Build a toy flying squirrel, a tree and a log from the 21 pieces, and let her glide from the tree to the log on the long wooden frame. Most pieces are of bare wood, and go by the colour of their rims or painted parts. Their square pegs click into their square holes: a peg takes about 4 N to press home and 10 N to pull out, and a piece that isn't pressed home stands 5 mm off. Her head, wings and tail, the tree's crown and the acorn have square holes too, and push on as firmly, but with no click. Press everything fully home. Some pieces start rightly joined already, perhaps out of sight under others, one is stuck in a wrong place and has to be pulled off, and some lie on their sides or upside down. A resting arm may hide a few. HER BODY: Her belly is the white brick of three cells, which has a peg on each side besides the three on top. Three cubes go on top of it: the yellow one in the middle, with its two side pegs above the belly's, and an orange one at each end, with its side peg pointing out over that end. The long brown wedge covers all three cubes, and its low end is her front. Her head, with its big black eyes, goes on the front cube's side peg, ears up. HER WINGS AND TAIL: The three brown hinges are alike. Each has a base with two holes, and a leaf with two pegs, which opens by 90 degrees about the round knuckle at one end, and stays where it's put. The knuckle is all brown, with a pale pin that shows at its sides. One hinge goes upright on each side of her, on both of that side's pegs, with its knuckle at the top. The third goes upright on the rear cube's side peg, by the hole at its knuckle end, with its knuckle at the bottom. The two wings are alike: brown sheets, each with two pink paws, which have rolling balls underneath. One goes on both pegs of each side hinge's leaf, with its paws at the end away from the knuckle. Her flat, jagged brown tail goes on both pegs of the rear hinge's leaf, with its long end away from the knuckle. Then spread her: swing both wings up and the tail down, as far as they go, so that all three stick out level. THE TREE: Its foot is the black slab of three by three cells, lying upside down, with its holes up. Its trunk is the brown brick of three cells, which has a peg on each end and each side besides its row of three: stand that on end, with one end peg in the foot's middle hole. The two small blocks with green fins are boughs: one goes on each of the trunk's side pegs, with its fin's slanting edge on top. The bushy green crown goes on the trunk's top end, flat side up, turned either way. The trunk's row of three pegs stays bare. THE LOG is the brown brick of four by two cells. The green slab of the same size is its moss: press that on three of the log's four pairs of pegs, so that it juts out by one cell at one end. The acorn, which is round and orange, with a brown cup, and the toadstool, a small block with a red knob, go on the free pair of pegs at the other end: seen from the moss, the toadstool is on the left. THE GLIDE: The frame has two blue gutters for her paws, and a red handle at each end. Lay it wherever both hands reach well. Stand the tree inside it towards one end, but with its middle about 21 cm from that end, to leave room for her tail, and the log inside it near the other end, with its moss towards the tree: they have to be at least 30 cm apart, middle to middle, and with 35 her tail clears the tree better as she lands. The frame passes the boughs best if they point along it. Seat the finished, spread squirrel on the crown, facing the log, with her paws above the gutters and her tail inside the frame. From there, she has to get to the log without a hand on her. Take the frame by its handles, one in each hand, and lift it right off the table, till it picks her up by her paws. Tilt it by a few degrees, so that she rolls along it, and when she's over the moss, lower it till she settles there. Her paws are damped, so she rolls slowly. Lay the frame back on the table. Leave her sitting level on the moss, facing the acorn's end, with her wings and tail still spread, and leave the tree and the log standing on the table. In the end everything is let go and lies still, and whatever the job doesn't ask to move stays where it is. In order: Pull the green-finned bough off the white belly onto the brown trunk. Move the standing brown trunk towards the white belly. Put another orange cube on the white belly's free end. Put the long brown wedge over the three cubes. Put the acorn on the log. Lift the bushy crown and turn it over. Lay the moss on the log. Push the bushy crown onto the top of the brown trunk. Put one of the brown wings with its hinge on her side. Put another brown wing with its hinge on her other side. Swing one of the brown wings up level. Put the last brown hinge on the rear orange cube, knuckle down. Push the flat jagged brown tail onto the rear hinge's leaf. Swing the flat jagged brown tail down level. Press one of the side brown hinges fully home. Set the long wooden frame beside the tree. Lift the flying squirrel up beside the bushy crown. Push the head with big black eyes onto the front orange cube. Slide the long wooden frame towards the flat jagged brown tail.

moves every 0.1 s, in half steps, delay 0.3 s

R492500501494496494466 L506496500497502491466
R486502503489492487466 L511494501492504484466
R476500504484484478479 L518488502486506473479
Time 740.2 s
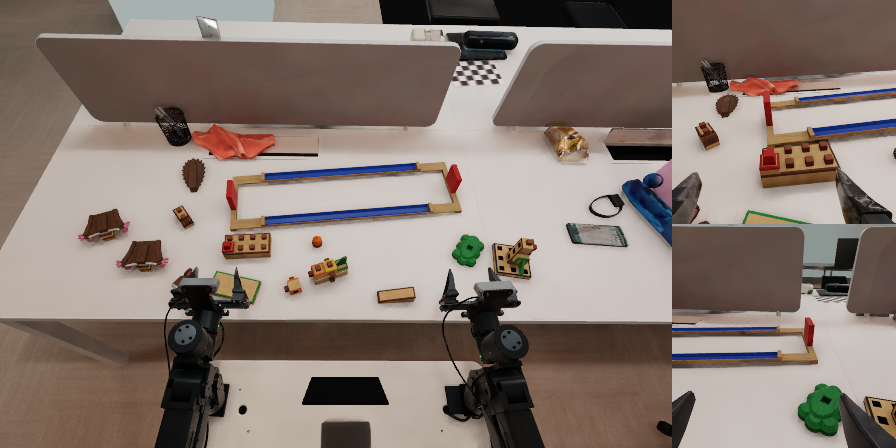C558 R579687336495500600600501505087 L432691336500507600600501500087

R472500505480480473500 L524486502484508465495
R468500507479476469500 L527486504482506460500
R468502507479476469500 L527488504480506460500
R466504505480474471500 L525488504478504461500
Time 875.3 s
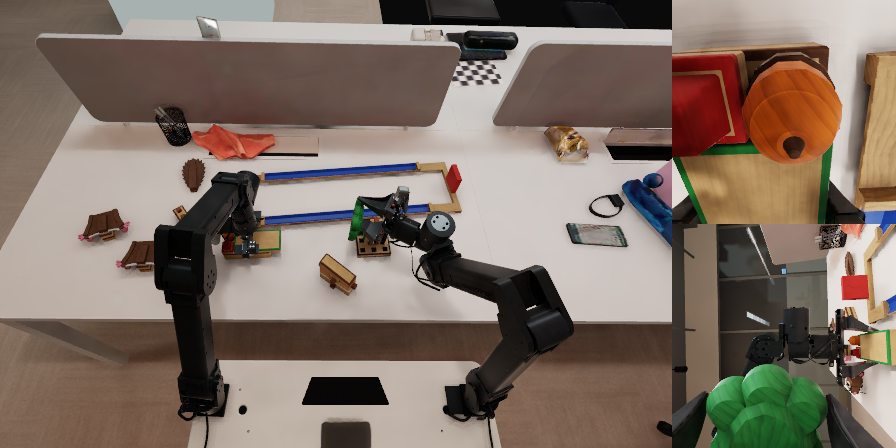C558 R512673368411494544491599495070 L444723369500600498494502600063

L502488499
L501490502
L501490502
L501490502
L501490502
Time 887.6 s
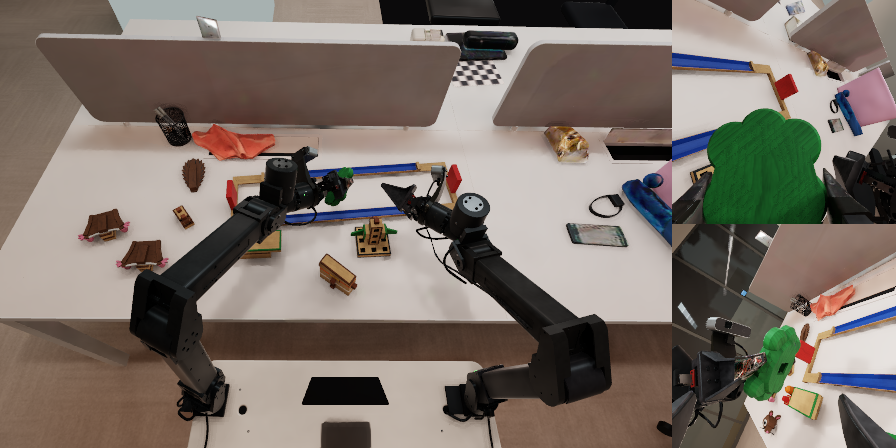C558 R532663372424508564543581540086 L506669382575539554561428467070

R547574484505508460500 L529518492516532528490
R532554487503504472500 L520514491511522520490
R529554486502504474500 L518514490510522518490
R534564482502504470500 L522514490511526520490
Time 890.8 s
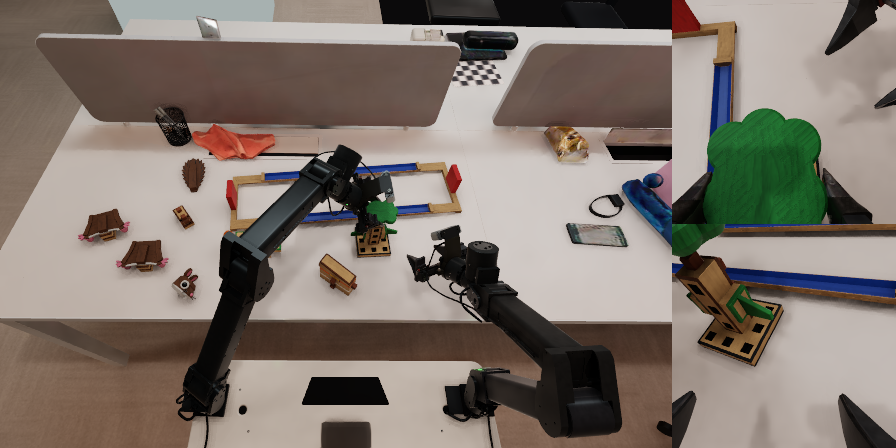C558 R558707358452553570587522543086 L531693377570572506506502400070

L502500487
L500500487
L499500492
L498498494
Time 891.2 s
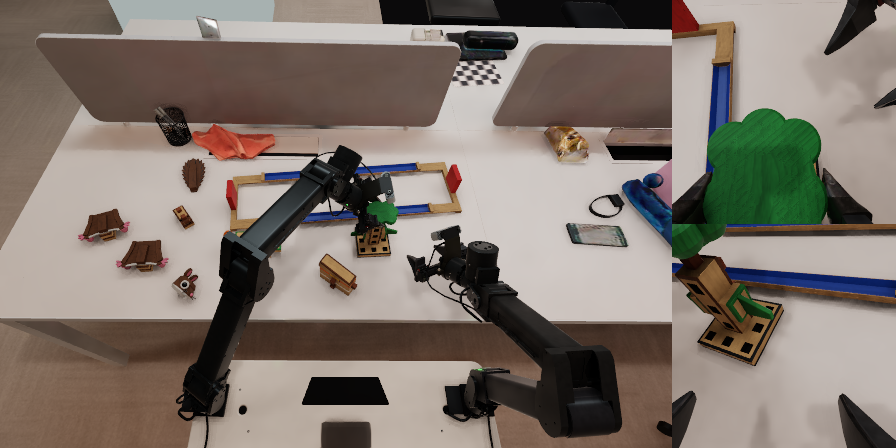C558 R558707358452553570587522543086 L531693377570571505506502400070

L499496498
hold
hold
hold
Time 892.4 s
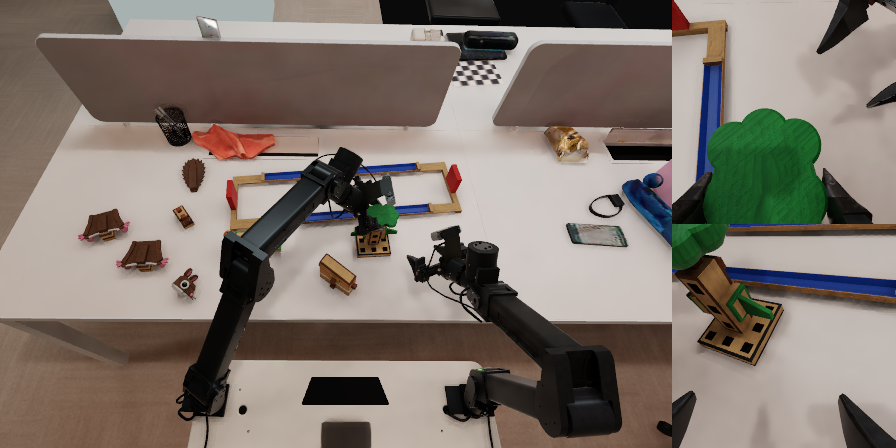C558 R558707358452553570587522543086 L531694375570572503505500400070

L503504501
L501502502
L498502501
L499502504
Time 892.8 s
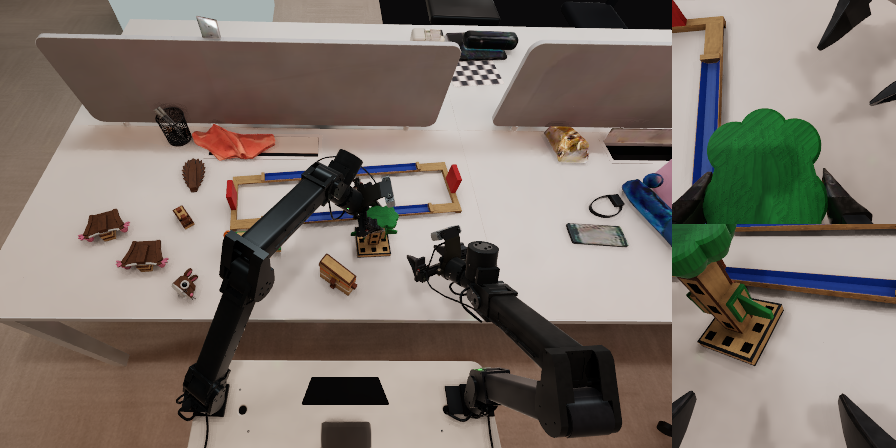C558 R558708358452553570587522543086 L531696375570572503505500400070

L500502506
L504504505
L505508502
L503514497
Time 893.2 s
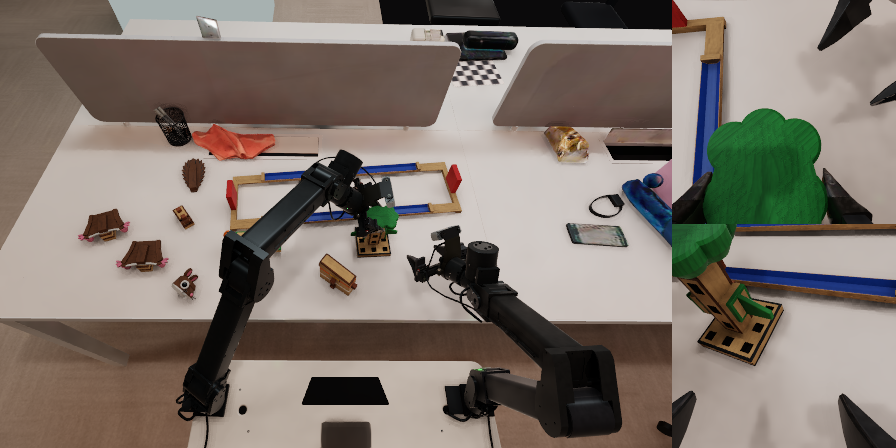C558 R558708358452553570587522543086 L531695376570571504504501400070

L502514493
L498512494
L494508496
L496510499
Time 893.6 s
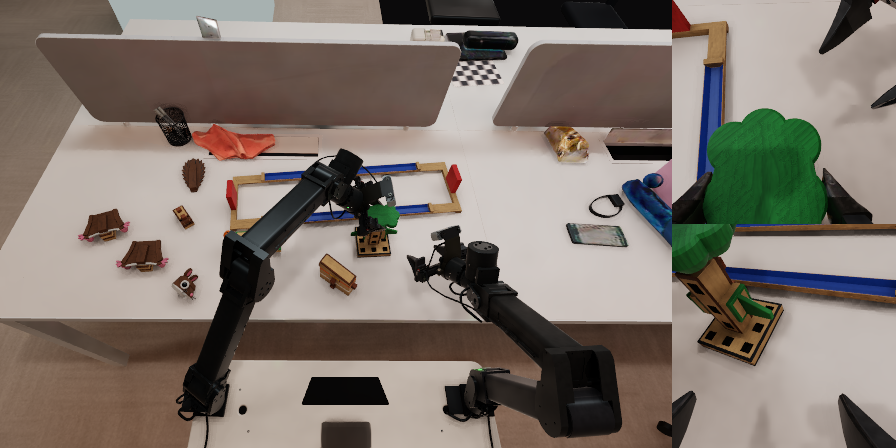C558 R558708358452553570587522543086 L532696376570571504504501400070

L497508503
L494520502497498503490
L494530500496498506490
L491542499492496509490
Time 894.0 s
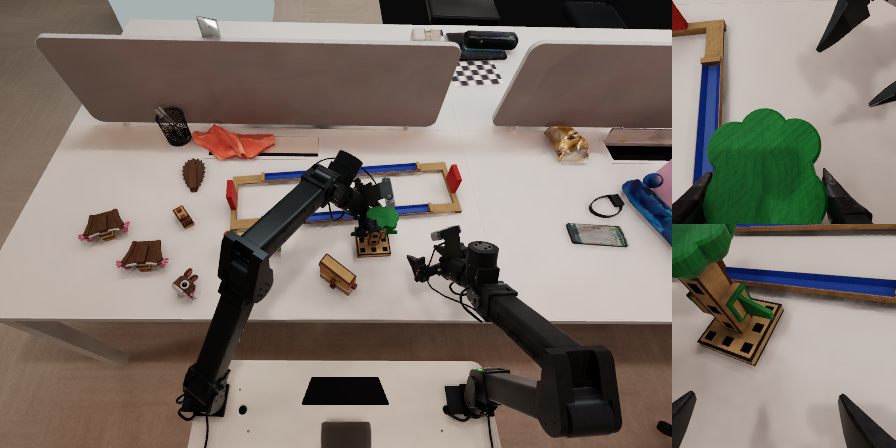C558 R558708358452553570587522543086 L532696375570571504504501400070

L488556496492496513490
L485564494489496517490
L480570492488494519490
L480570492488494519490
L482568491488494519490
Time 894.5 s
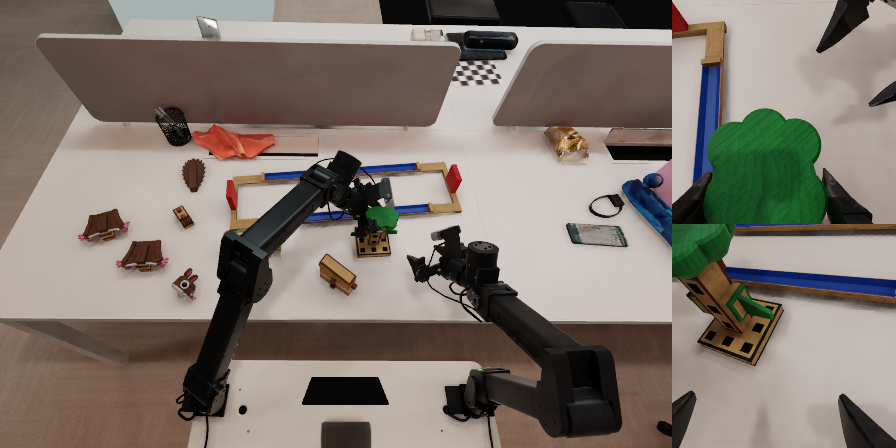C558 R558708358452553570587522543086 L531696375571570503504501400070

L485564488488496519490
L486552490491496516490
L492530494495498510490
L500510500499498503490
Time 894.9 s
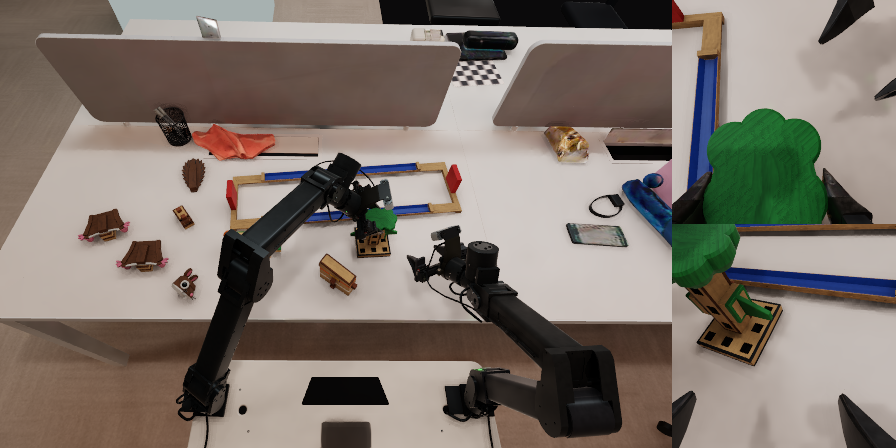C558 R558708358452553570587522543086 L531698375570571503504500400070

L503504501501500502490
L503500501503500501490
hold
hold
L503502501
L503502501
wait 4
R476500491499492496467 L501502502500500500518
R451500481497484492467 L499500503500500500518
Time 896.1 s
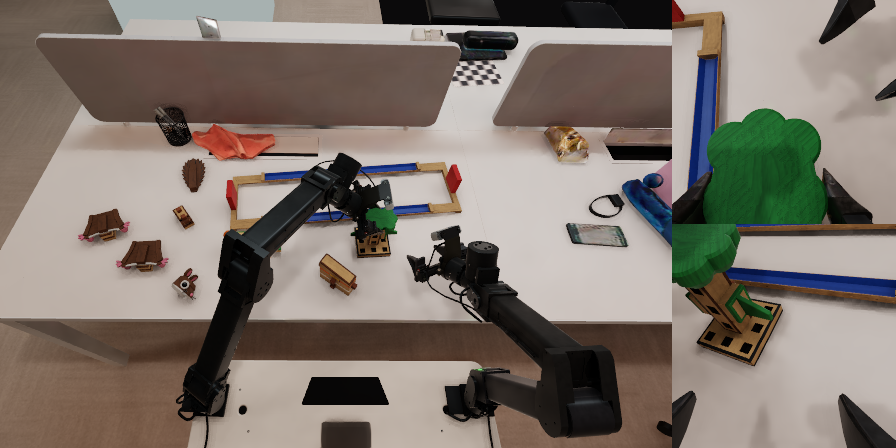C558 R558708358452553570587522543086 L531698375570572503505500400070

R435498471496480489480 L498500501500500500516
R436496467499478485500 L497494503
R443498471499480485500 L497494503
R446498466499480484500 L488484502
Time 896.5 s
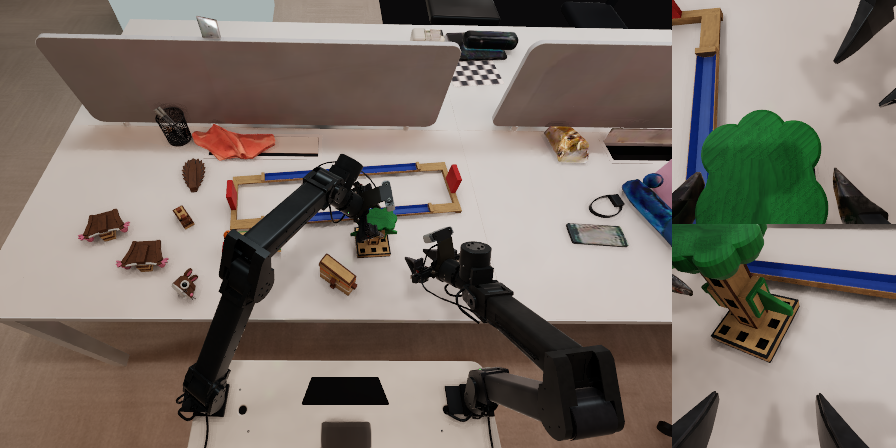C558 R550708354448556564584521550055 L531700375569572504505500400086

R444498460500478483500 L478474499
R452498464501480485500 L476472498
R455498461501480485500 L470460498
R453496455503478484500 L461456497
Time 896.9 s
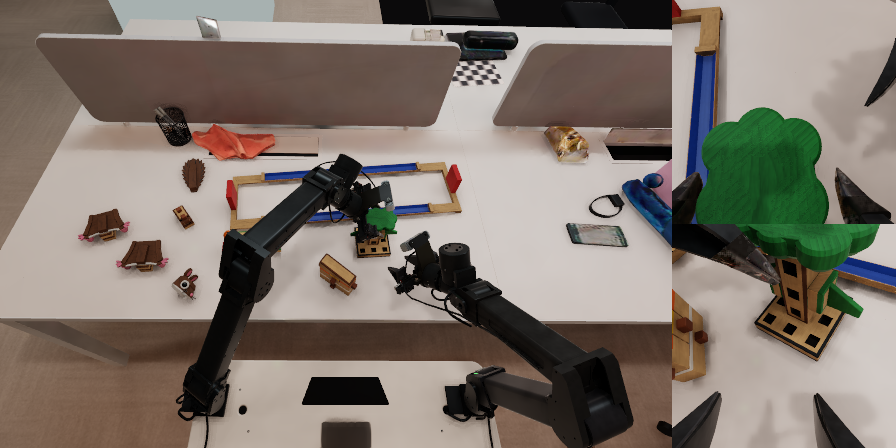C558 R538707347444561555577514562054 L530699375569573503505500400086

R459496459502480487500 L464460493499500498500
R460502463504482486500 L452464508500494500500
R455506462503480484500 L439474519500488500500
R461506467504482486500 L443482518498490501500
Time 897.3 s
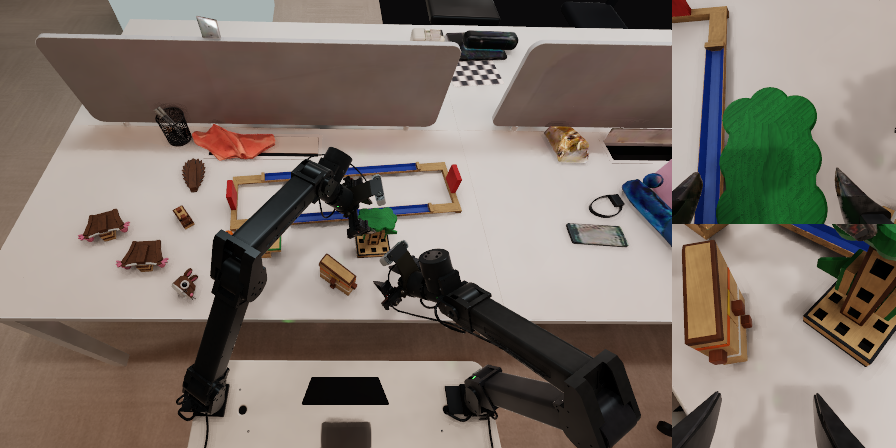C558 R530707340442566548569509572054 L524694376569572504505500400086

R474510486503490490500 L440488523498488501500
R484514501502496495500 L438494523498484501500
R482514508 L433496527498482501500
R484504510 L451494523501486502500
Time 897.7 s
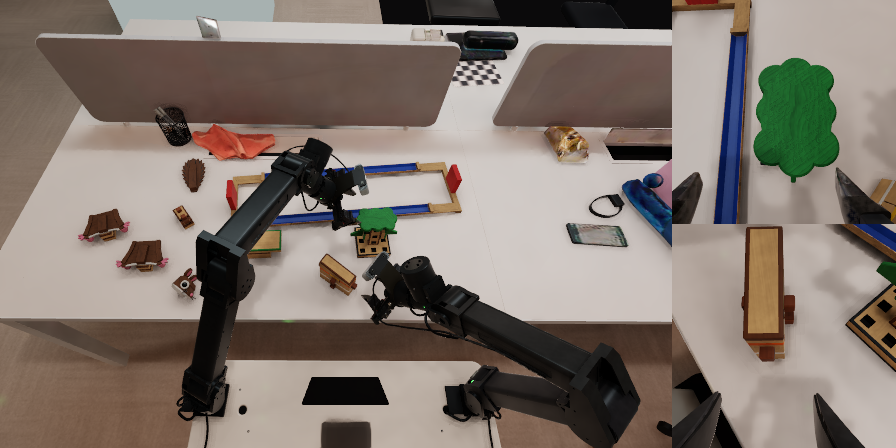C558 R522708332441570541559503580054 L512690380568573509514500401086

R492498507 L448496522501486502500
R498494505 L441498520499484503500
R498494505 L429498527499480503500
R498496505 L444496521501484502500
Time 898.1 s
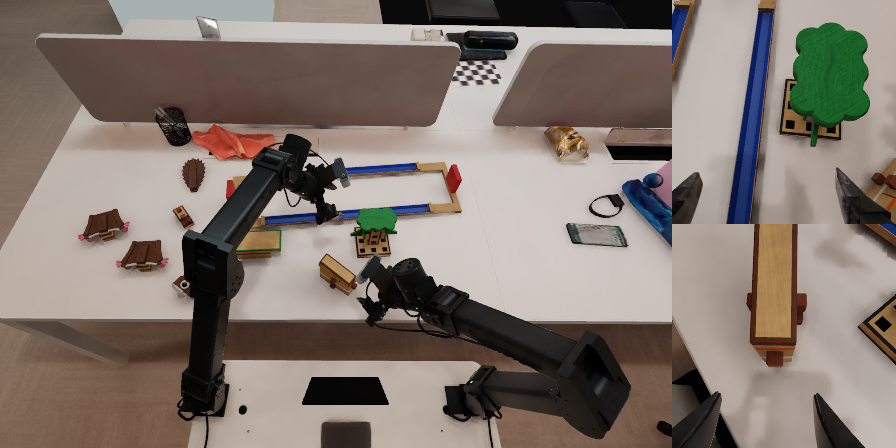C558 R520711333442571540559502581054 L502690384566574514522499402086

R498496505 L446496516501484502500
R499496503 L439498514500484500500
L426498519499480503500
L444498517501484502500
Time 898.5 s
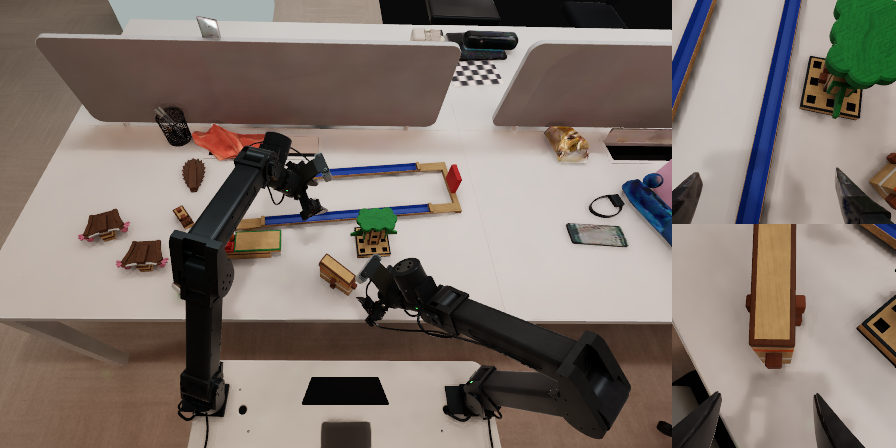C558 R520711333442571541559501581054 L491691388563575520532499405086

L447498512501484502500
L439498508498482501500
L422498512499478503500
L442498509501484502500
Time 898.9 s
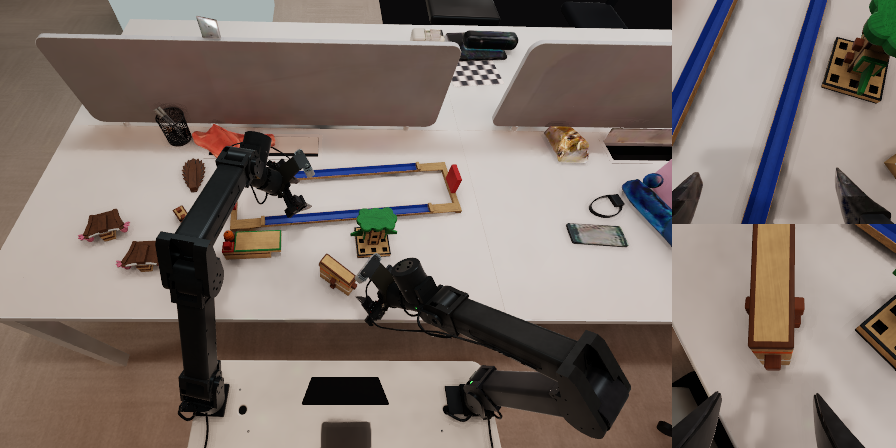C558 R520711333442570541559501581054 L479692391559576526542499409086

L445498506501486502500
L440500504499484503500
L421500504499478503500
L442500503499482503500
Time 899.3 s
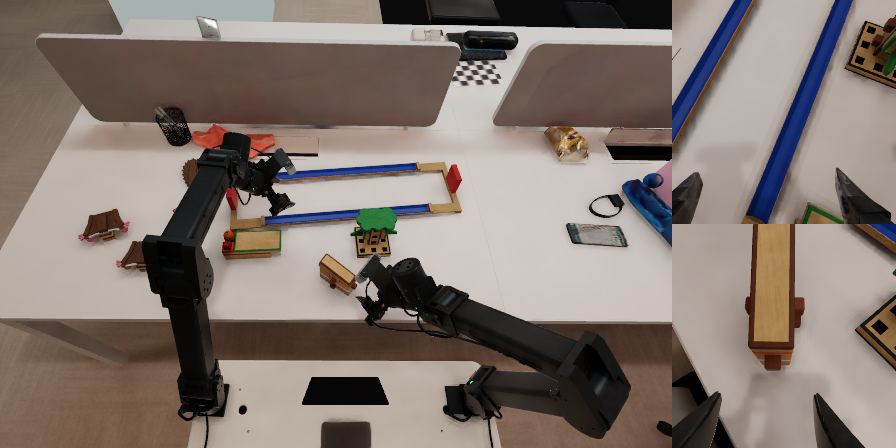C558 R519710333442570541559501581054 L467692393555577531551498414086

L445500500501484502500
L437500496500482500500
L423500497499478503500
L442498499499484503500
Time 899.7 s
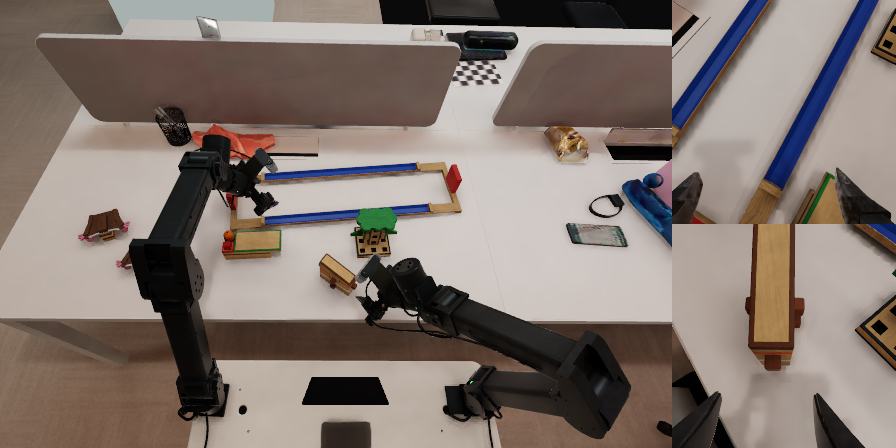C558 R519710333442570541559501581054 L455693393550579536561498421086

L445500493499484503500
L439502487498482501500
L421502487499478503500
L442500492501484502500
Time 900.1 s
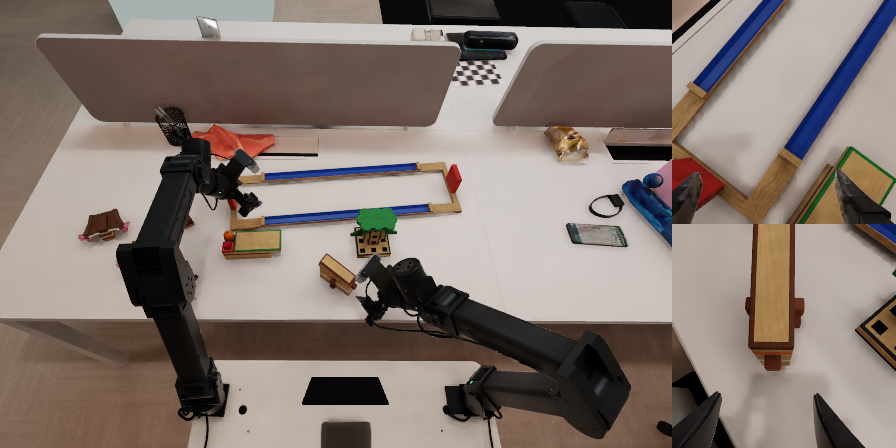C558 R519710333442570541559501581054 L443694392545580541569498428086

L447500488499484503500
L439502483498480501500
L425504479499476503500
L444502485499482503500
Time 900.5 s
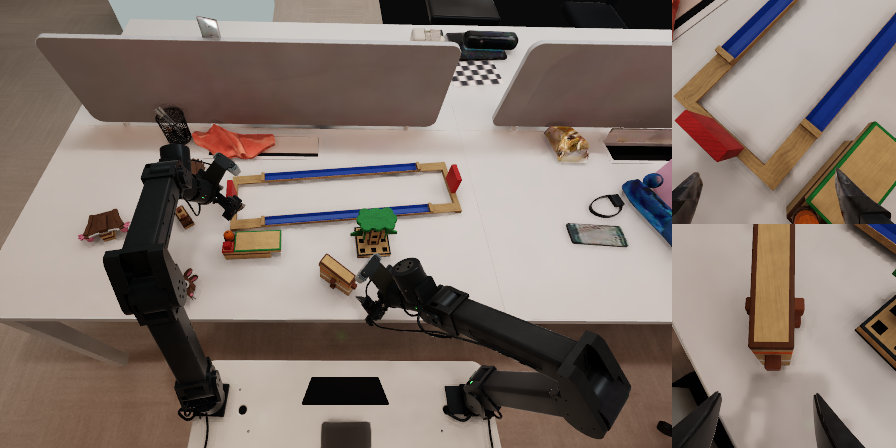C558 R519710333442570541559501581054 L431695390539581544576498435086

L448500484499484503500
L441502476498482501500
L426504470498476501500
L446502478499482503500
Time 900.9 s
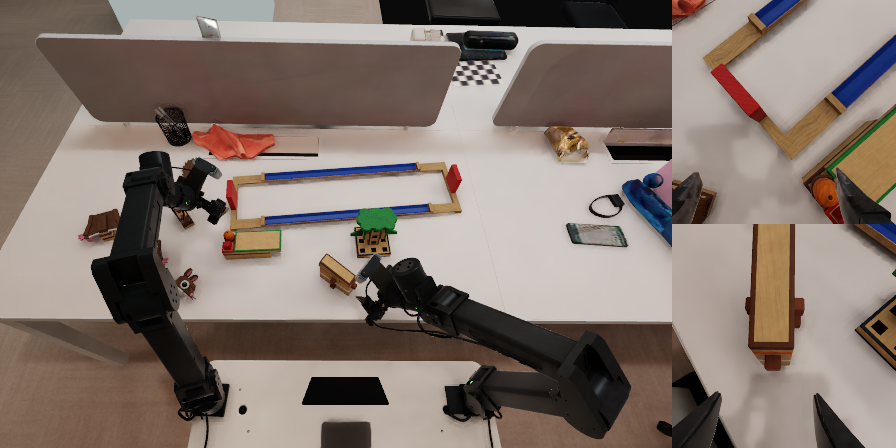C558 R519710333442570541559501581054 L420696387533582547583498445086

L452502476499484503500
L445504470499480503500
L430506463499476503500
L449502475499482503500
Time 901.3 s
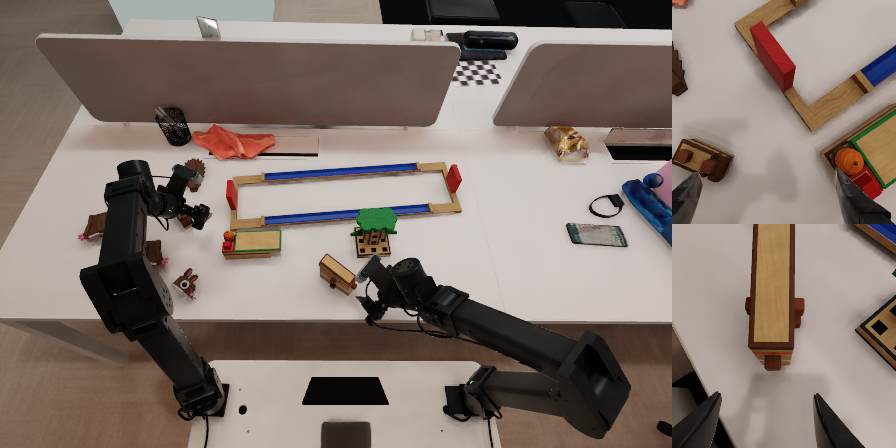C558 R519710333442570541559501581054 L408697382526583550590498456086

L452502472498482501500
L449504462498480501500
L435506452498476501500
L453504467499482503500
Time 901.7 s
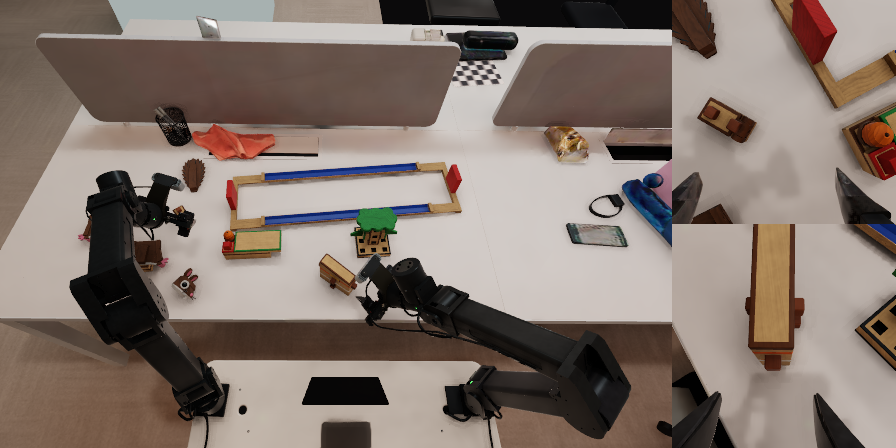C558 R519710333442570541559501581054 L398698376520584551594499466086

L457504466499482503500
L453506457498480501500
L442508448496474501500
L458504464496482501500
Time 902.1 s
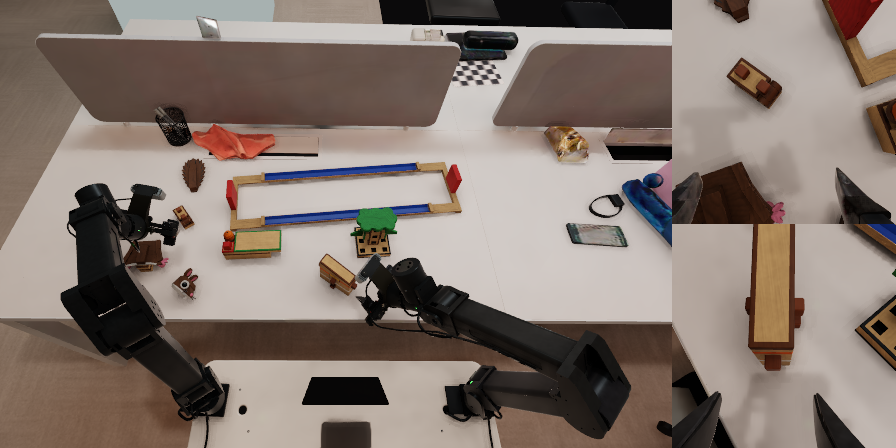C558 R519710333442570541559501581054 L388700368512584552598499479086

L466508467498484501500
L466512463498482501500
L464512462498482501500
L469508471499484503500
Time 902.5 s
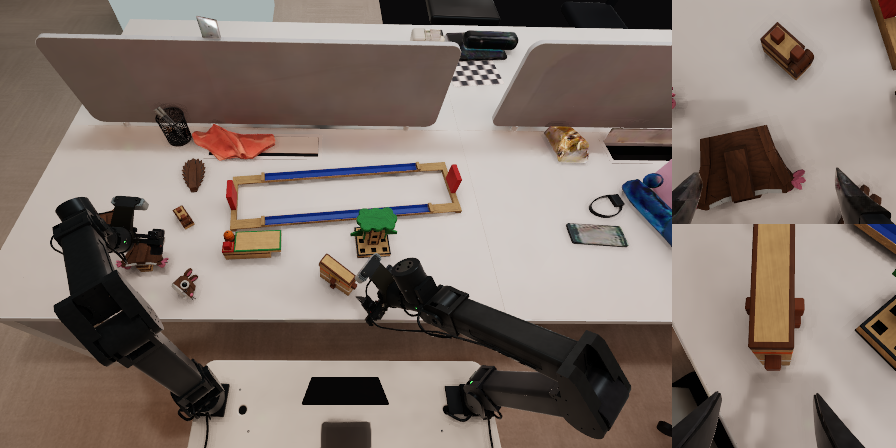C558 R519710333442570541559501581054 L380701360505585552600499491086

L478506478499488503500
L483504482499490503500
L486508490500492500500
L490512497
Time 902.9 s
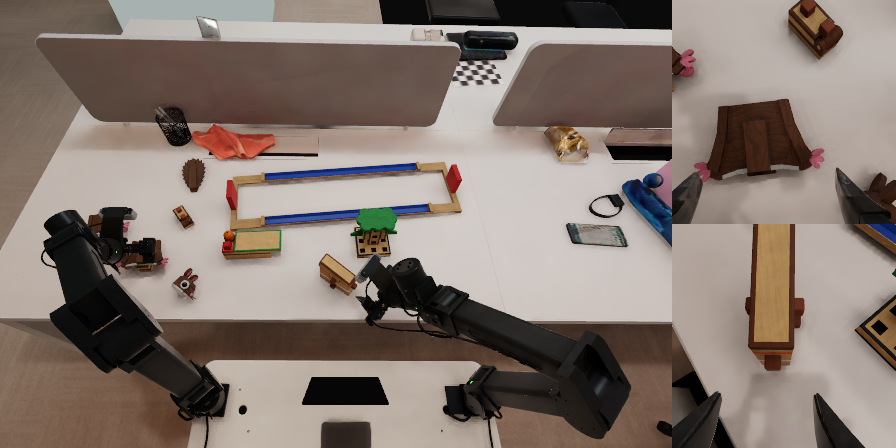C558 R519710333442570541559501581054 L374703354500586551600499501086

L492514501
L492518501500496500500
L494518500
L494516500
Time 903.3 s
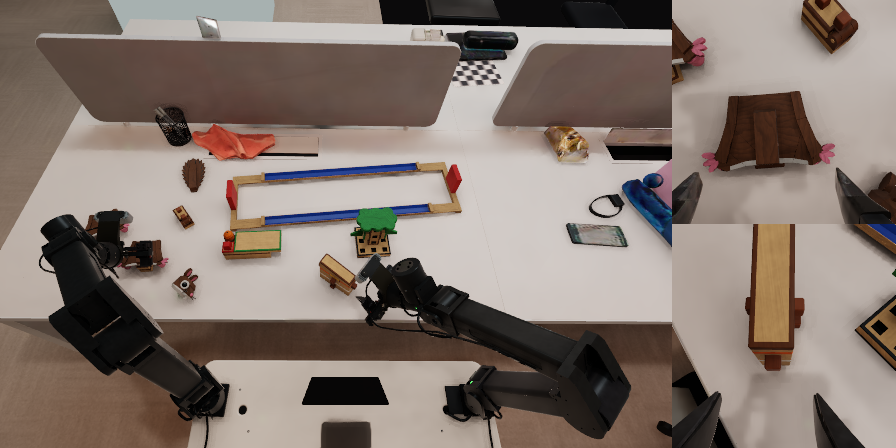C558 R519710333442570541559501581054 L372705353498586551600500503086

L494510500
L496506499
L497504499
L497504499
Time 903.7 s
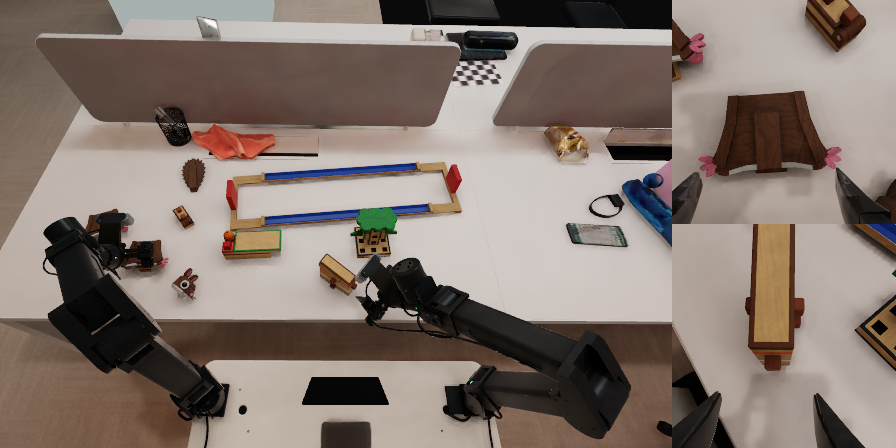C558 R519710333442570541559501581054 L372707354498586551600500504086

L497504499
L497504499
hold
hold
hold
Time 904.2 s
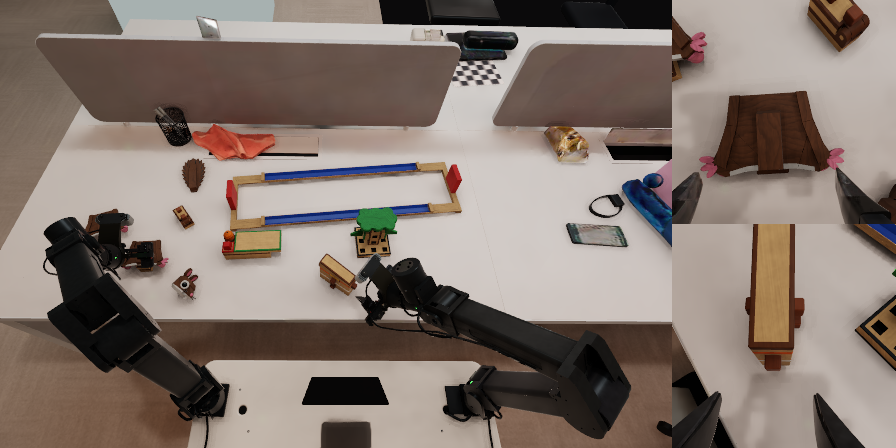C558 R519710333442570541559501581054 L371707354497586551600500505086

hold
R486516509
R473532520
R466540524
R469534526
R479520518
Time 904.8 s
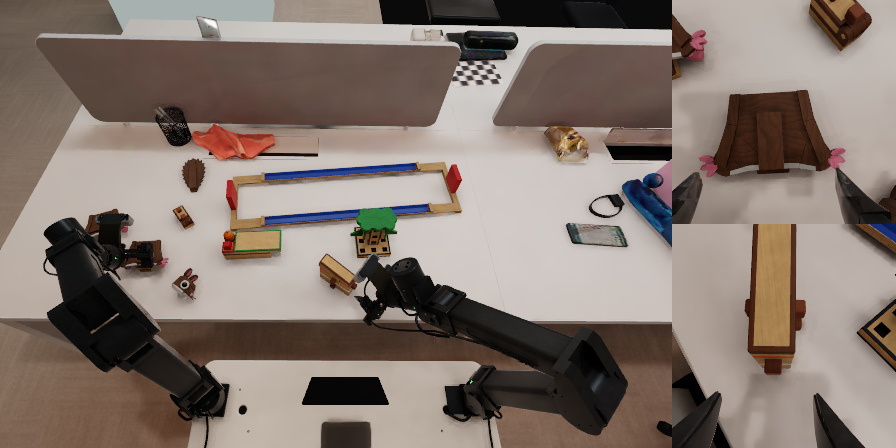C558 R518712334442571541559501581054 L371708354497586551600500505086

R482516515
R481518513
R483520512
R487516511
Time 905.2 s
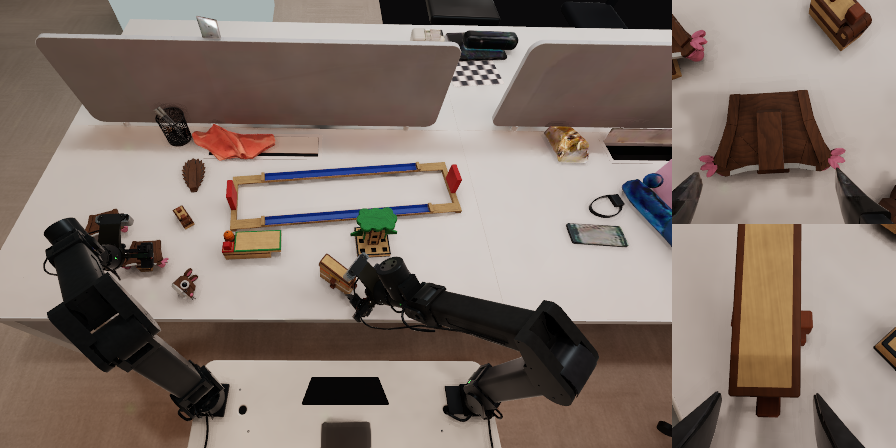C558 R513719338442570541559501581054 L371708354497586551600500505086

R492510507
R493508504
R493510504
R491514505
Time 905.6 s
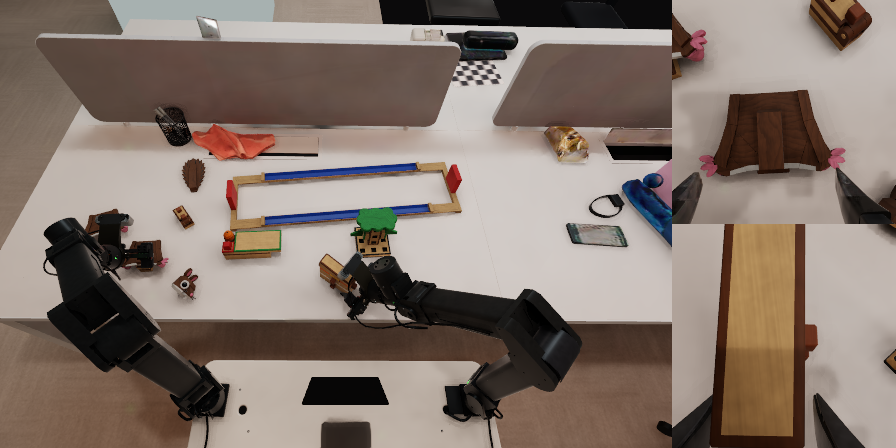C558 R510722340442570541559501581054 L371708354497586551600500505086

R491512505
R493508504
R495506504
R499506503
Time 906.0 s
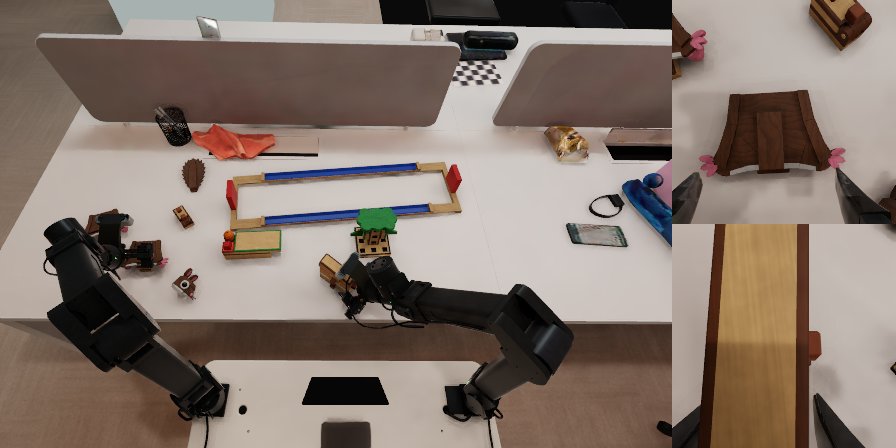C558 R508724341442570541559501581054 L371708354497586551600500505086

R500504500
hold
R500504500
hold
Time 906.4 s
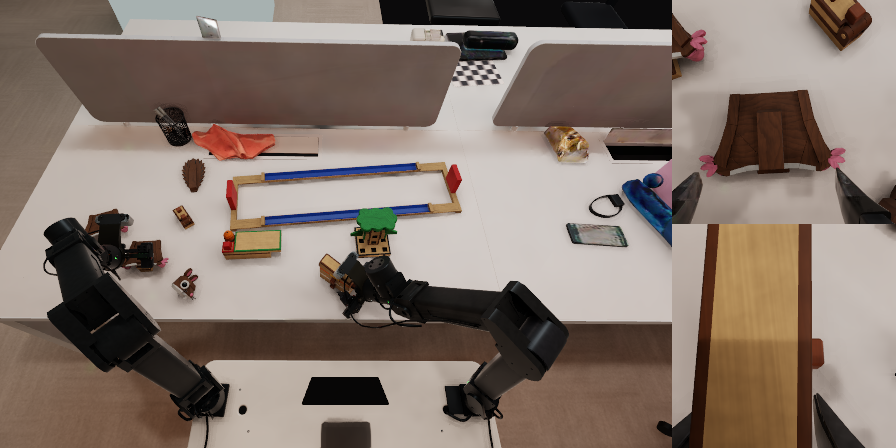C558 R508724341442570541559501581054 L371708354497586551600500505086

hold
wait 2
R500502500502500499460 L499516509498498501460
R500500500502500499460 L499530515498498501460
R502500499500500500460 L498528513500498500470
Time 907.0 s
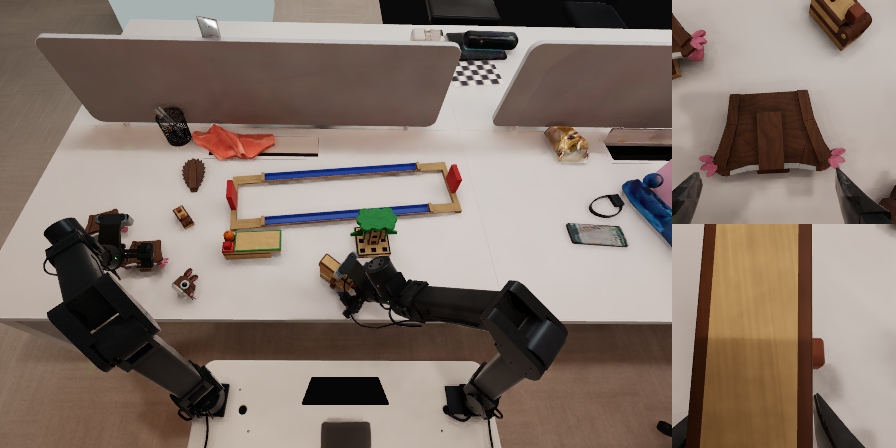C558 R508724341442570541559501581054 L371708354497586551600500505086

R501502497499498498470 L498520513500500500489
R502502499499498498470 L497516516
R504502499499500498470 L499518515
L500508513
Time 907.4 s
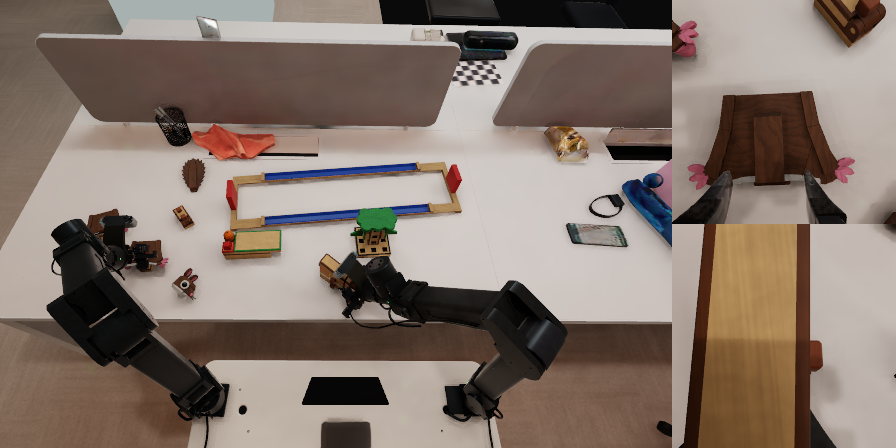C558 R508724342442570542559500581031 L371713355497587550600500507045

L499506511
L501510508
L501512508
L501510508
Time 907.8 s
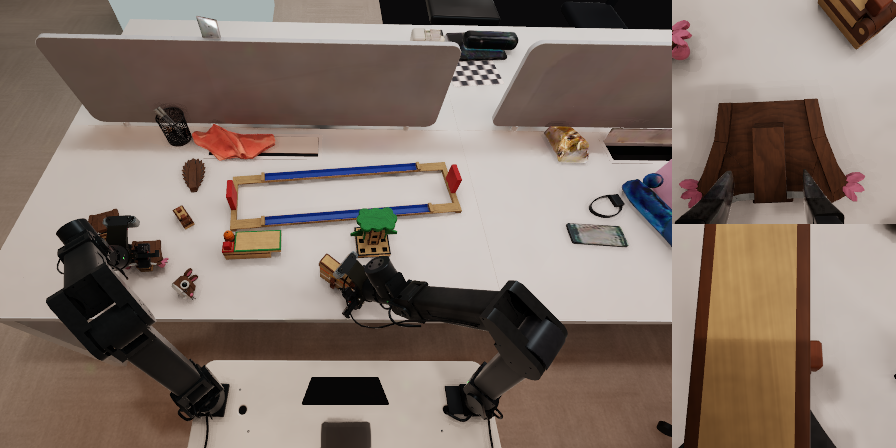C558 R508724342442570542559500581031 L371715357497587550600500506045

L501508508
L501506508
L501504504
hold
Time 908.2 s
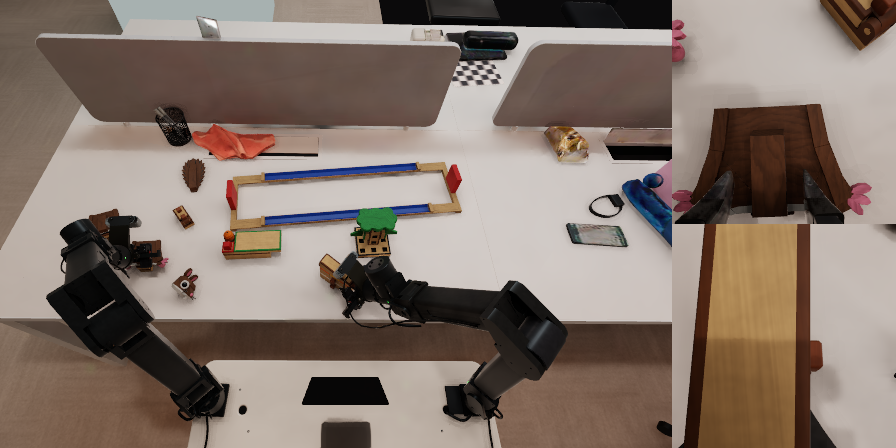C558 R508724342442570542559500581031 L371718358497587550600500506045

hold
hold
hold
L501500502502500499460
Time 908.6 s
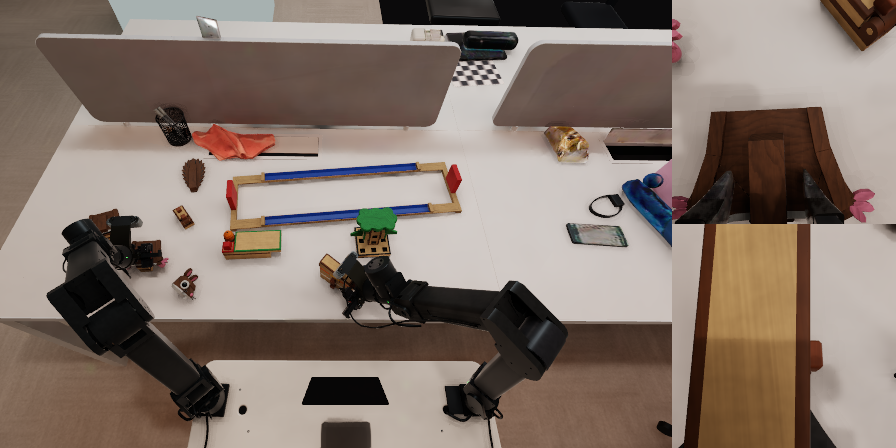C558 R508724342442570542559500581031 L371718359497587549600500506045

R500502500 L501500502502500499460
L501500502500500500469
L501498502500500500479
L500500500500500500479
L501500502500500500479
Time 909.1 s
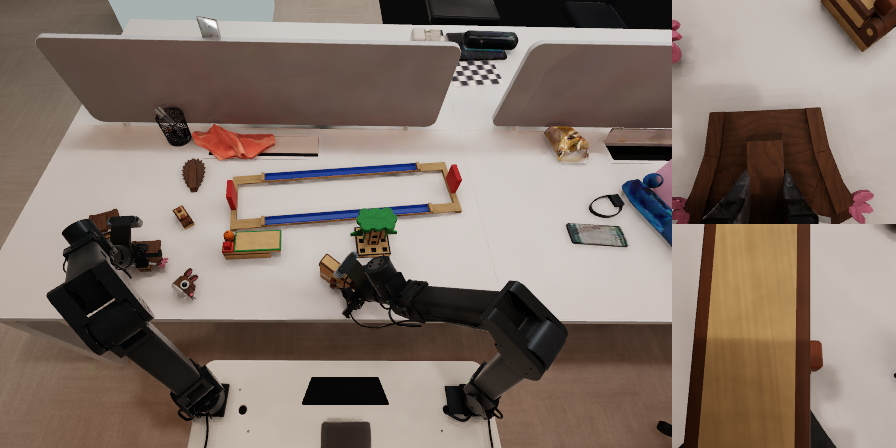C558 R508724342442570542559500581031 L371718359497587550600500507022

R498482501 L500482500
R498464501 L499464496
R496438506499498503490 L495444487497498510490
R489412518500494506490 L494430481496494518490
R488400527499488509490 L490446478493492523490
R495408529494482506490 L493468479494492525490
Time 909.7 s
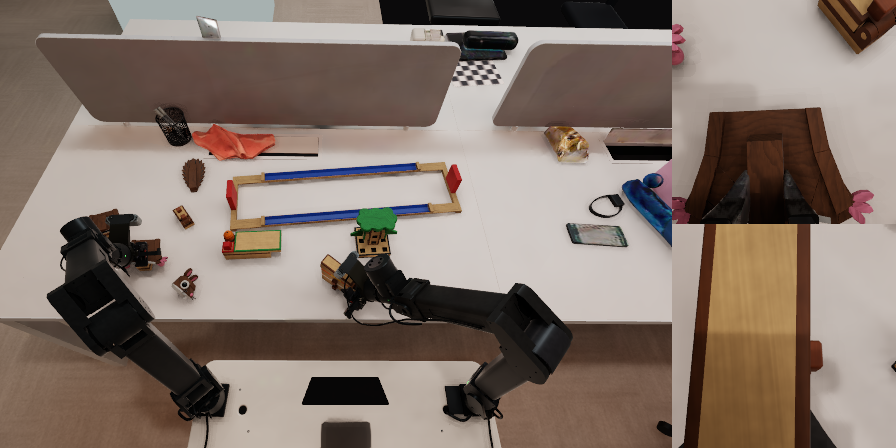C558 R509722340445574539559501581031 L371714358496587549600501507022

R500416525491480505490 L493482479492492526490
R508418523488478508490 L493480486495492529490
R513422519484474510490 L493474492498492532490
R512430515487474511490 L492476496500492530490
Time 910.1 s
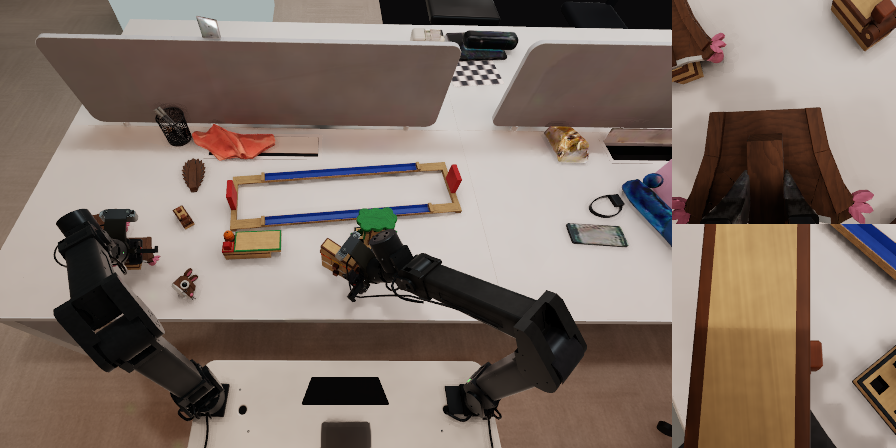C558 R510706346442575531553506584031 L370707354481588544598516510022

R518432515484474516490 L496472499503490533490
R524430515480472522490 L500466500505490539490
R518446509485478518490 L498468501504492530490
R519458512485480524490 L501464504508492531490
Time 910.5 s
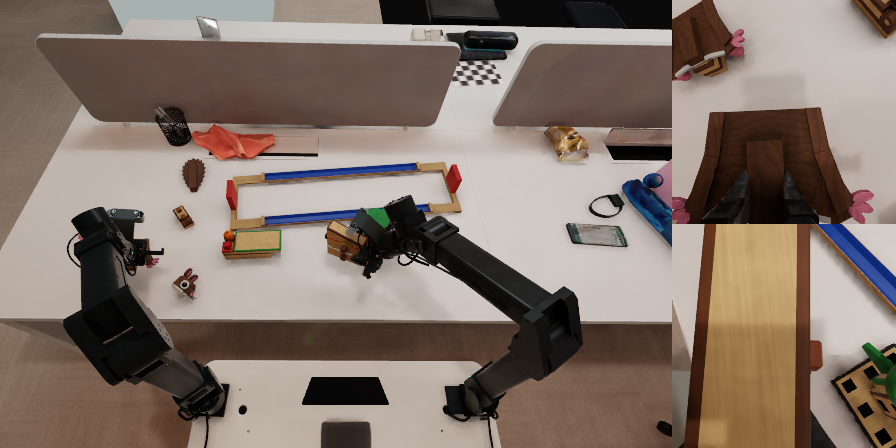C558 R514695350437576517544517588031 L371704353466584541594532512022

R524458521481480532490 L508460506511490538490
R527466531484484535490 L523450511517490543490
R519478525488488532490 L525442512521488543490
R499482511496490525490 L534440514526490540490
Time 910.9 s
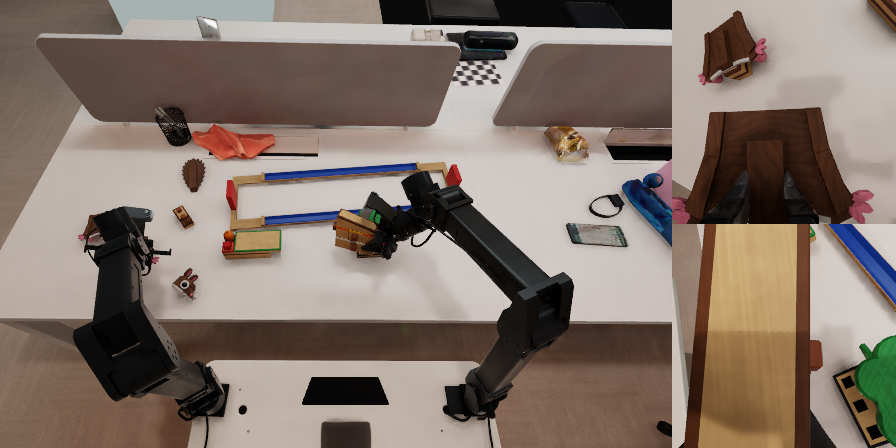C558 R521687355427568497530535589031 L374699353447573542584552516022

R493480504501494516490 L543438515529490536490
R487476500505496513490 L524454509523492524490
R488478502504496511490 L527458505524492519490
R488480502504498511490 L542458507528494520490
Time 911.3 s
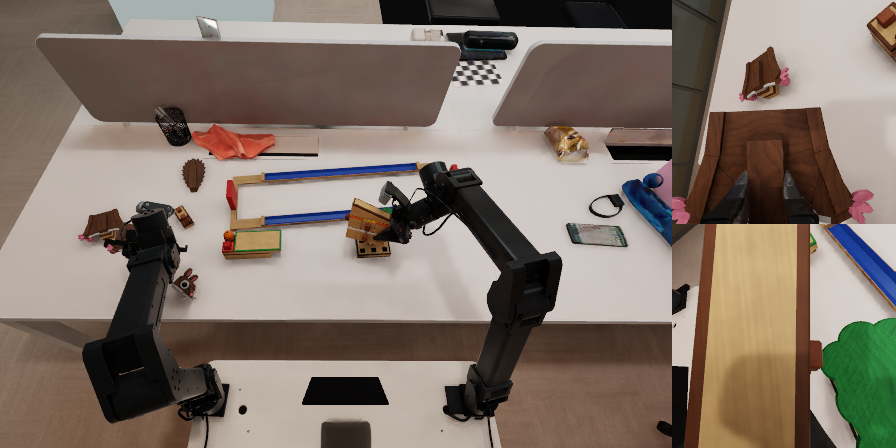C558 R525687358421561490523544587031 L383691356430553549569568525022

R488480502504498511490 L548460509527496518490
R491484503503498508490 L547460507530496513490
R494488500 L554462505531498510490
R497494499 L561462505532500508490
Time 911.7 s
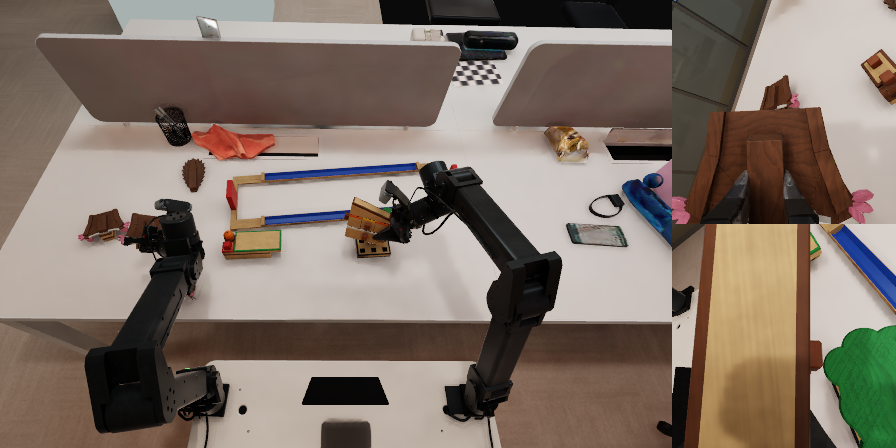C558 R524686359419558490521544587031 L392686359426538555562571534022

L562466502531502504490
L564470501532504502490
L568472500532506500490
L542476498523502499490
